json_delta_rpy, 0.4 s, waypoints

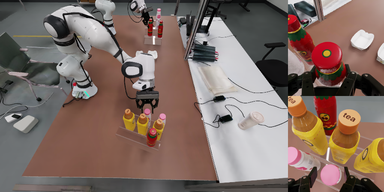R 542 -851 224, 4 -53 -85, -100 -9 1, 62. L 558 308 214, 45 -54 -71, -76 -65 1, 58. Camera 534 -1246 930, -2 59 -80, 100 4 0

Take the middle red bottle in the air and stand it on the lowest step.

{"right": {"position": {"x": -1.1, "y": -0.1, "z": -1.6}, "rotation": {"roll": 0.3, "pitch": -0.3, "yaw": 0.3}}, "left": {"position": {"x": -4.8, "y": 1.1, "z": -12.1}, "rotation": {"roll": 0.5, "pitch": -0.4, "yaw": -1.6}, "grip": 0.46}}
